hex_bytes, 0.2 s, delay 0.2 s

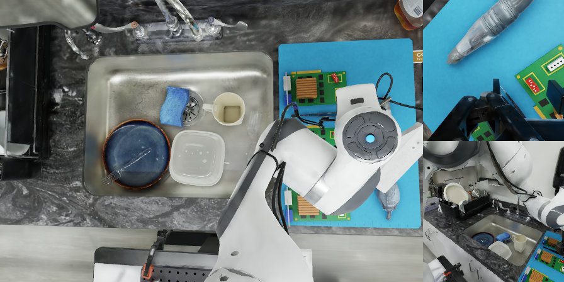R 224 790 83, 22 97 13, -62 24 -75, 58. Camera 865, -13 99 8, 99 13 0

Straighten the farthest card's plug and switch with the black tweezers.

7417F17DE8088EF672569
